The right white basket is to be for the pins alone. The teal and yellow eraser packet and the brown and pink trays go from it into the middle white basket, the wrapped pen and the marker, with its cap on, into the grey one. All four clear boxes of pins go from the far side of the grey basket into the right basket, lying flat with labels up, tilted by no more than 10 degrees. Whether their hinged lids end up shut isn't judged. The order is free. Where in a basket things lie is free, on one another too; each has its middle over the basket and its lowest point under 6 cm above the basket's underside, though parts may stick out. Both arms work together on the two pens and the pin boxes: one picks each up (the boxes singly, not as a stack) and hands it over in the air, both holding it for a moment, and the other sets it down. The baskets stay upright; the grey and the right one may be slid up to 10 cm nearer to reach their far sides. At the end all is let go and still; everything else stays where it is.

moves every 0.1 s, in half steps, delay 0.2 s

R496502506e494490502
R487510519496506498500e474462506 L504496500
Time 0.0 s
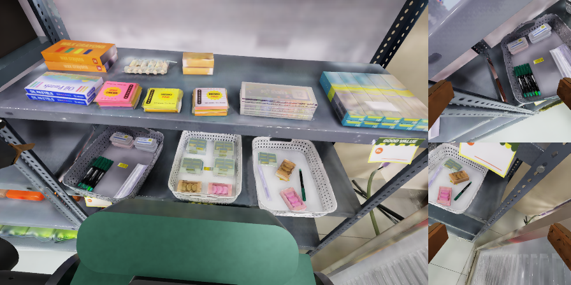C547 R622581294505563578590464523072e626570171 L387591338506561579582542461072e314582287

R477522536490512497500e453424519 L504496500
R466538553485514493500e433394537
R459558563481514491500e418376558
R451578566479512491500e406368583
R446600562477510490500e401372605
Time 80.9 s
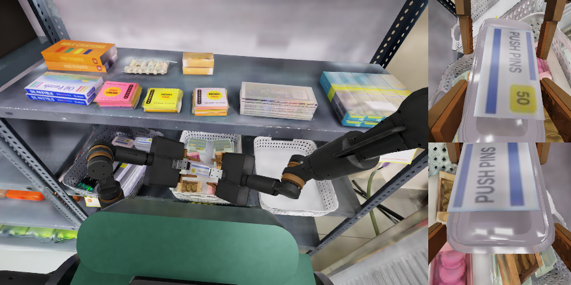C547 R500645353438555556518440578071e564533292 L490641353581554522487554417045e439672304

R491484491502500502460
R498496498502500502460
R500502498500500500468
R500500500500500500479
R500500500500500500486
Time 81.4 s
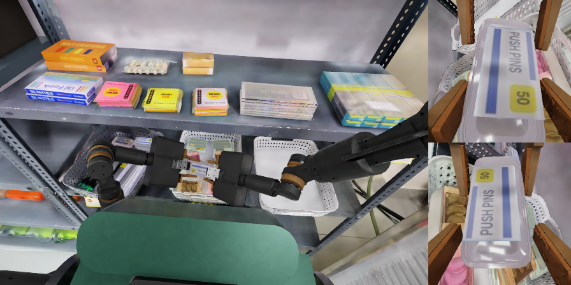C547 R498641351438554557519440577044e564530288 L490641353581554523487554417045e439672304

R500500500500500500486
R500500500500500500486
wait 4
L500500498500500500527
L500500500500500500527
L502500500500500500519
L500500500500500500508
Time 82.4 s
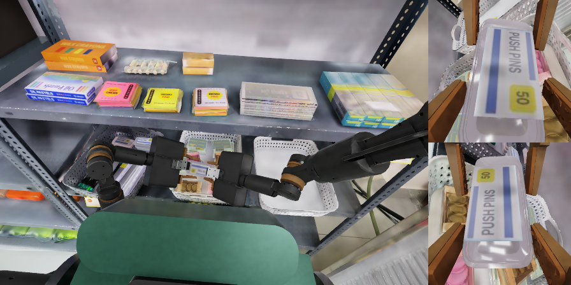C547 R498641351438554557518440577044e564530288 L490641353581554523487555417067e439672304

hold
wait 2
L491488493
L481476487
L477466486
L473464482
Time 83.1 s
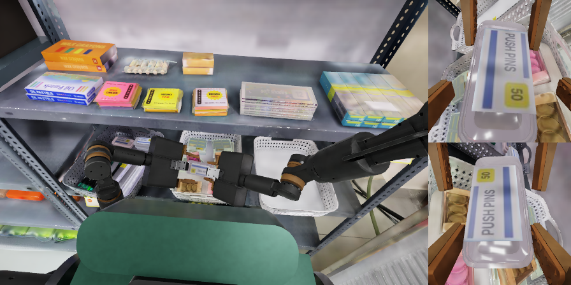C547 R498641351438554557518440577044e564530288 L488639351581555522486554417071e439671305

L485478491
L498492500
hold
hold
R509500507496506502490e502500500
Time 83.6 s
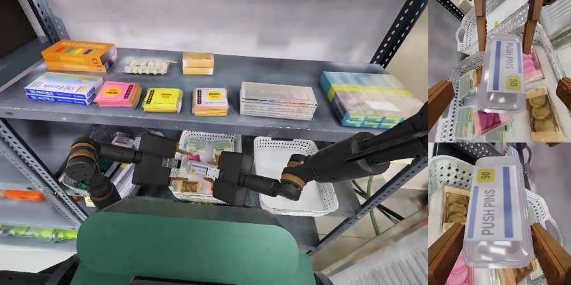C547 R498641351438554557518440577044e564530289 L484634349581554523486555418071e440668309

R532506532488524507490e506500506
R567512559481544513490e509504513
R598518575476560522490e513506519
R622524583474574526490e518508523
R644530582472582530490e520510525
R654530571473586536490e522510524
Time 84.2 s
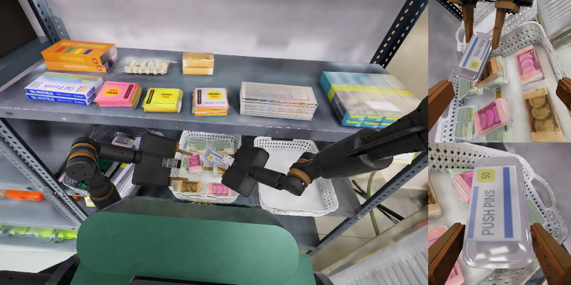C547 R523646369463558572569465564044e568532292 L484634349581554523486555418071e440668309

R655530557479586536490e522510524
R643530538484578533490e520510523
R626526525488566529490e517508519
R595520515492550523490e513506513
R555512506497530512490e507504508
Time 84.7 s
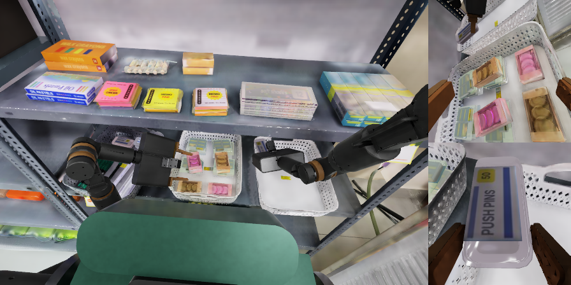C547 R559653380496565576600498507044e572534297 L484634349581554523486555418071e440668309

R518504503498510504490e502502502
hold
hold
hold
hold
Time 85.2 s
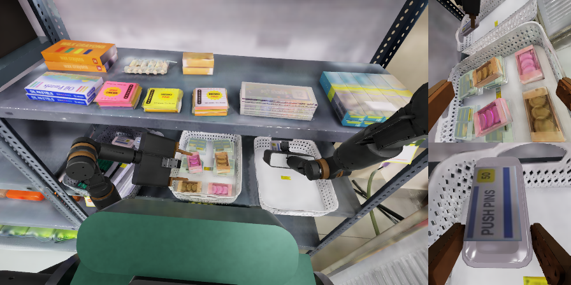C547 R566655381502567574600504493044e573535299 L484634349581554523486555418071e440668309

R502510502502502500490
R504520506
R504526506502504500490
R504524506504506500490
R502526506
R502526506502504500490
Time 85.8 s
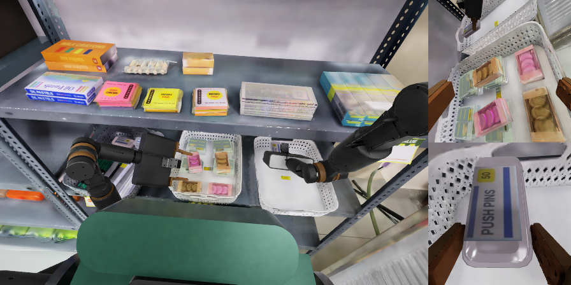C547 R567659383505565576599504490044e570539303 L484634349581554523486555418071e440668309

R504524506
R504526506502502500490
R504524506502504500490
R502526504500504500490
R502526506502504500490
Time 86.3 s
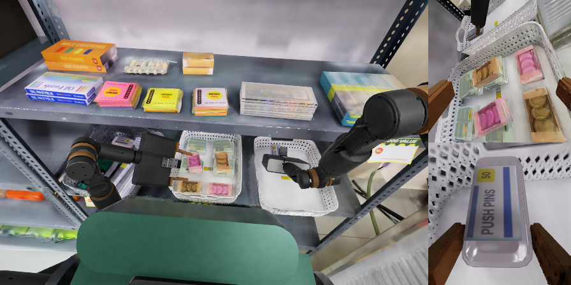C547 R568666385508563577599505487044e567545308 L485634349581554523486555418071e440668309

R502526506
R500520502
R500514502
R500508502500502500516
R500502500500502500516
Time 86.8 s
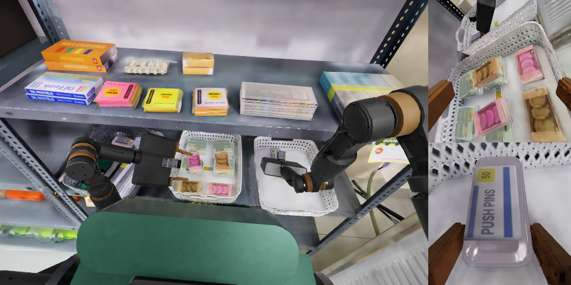C547 R569671386509562578599505484046e564550311 L485634349581554523486555418071e440668309

R500500500500500500510
hold
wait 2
R499488492
R499476486
R499462486502494500512
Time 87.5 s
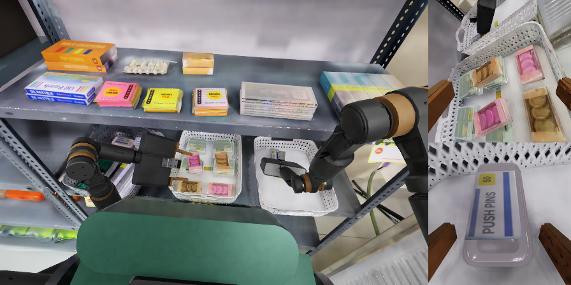C547 R569670385510562578599504484059e565548310 L485634349581554523486555418071e440668309

R499452488502490500512
R506450494500490502505
R506452502500488502500
R504472502500494500500
R502492502
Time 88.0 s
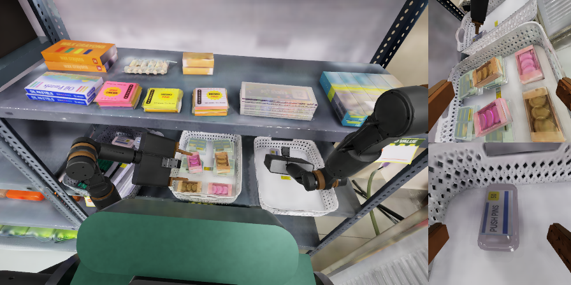C547 R569659383503562578600505492071e570541305 L485634349581554523486555418071e440668309

hold
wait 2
L496500506496496498500e500500500
L490502525488482495500e500502498
L482504549479466491500e500504496
L469508568471450486500e499506492
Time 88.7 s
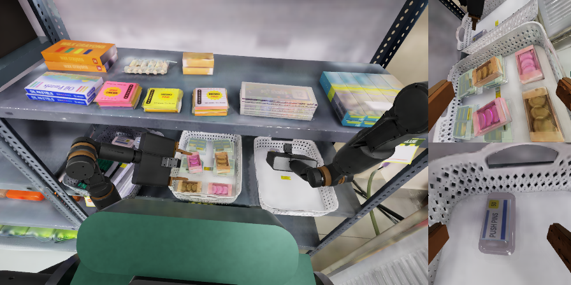C547 R570657383503562579600505493071e574539304 L484634351581554525492552415071e440668309

L454514582465438483500e499510490
L438520591462430479500e499510488
L421526592462424475500e499512488
L406532589464422473500e497512488
L396534580468422474500e497510488
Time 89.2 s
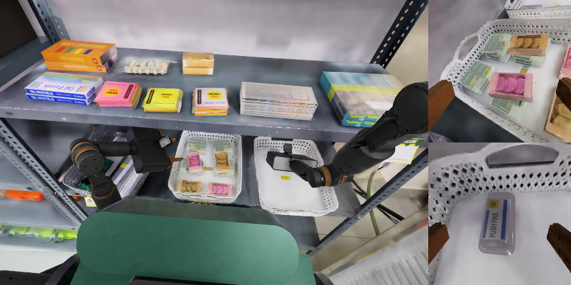C547 R570657383503562579600505493071e574539304 L469638375566552555555517418071e440670307

L389534568472422476500e499508488
L392532554478428476500e499508488
L401528539484436479500e499508488
L416524524489448485500e499508490
L435518513493464490500e500504494
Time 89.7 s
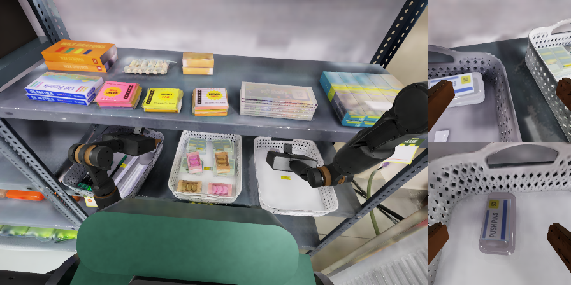C547 R570657383503562579600505493071e574539304 L439646392530556577595483475071e440672304

L462512507496478494500e500502496
L488504503498492496500e500500500
hold
hold
hold
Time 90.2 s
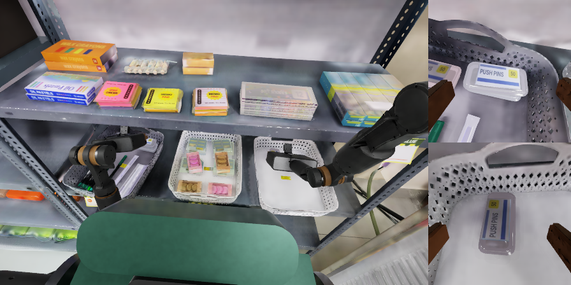C547 R570658383503562579600505493071e574539304 L429649394518558580597478494071e440673303

hold
L494504504498496500500e500498502
L479516518490484497500e505492510
L462530531481466493500e511482519
L449536540477454494500e516474525
L445538540476448496500e518466531
L446536536476442498500e518462533
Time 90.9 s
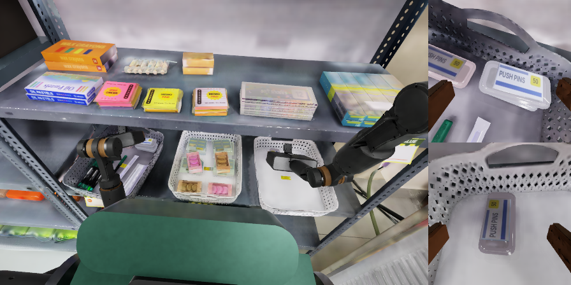C547 R570658383503562579600505493071e574539304 L419656401498569573593475526071e442668307

L452526530480442501500e520460533
L462516525486448505500e520458529
L471506520490454507500e520460525
L483496517493464509500e516464523
L491492515497476508500e511472517
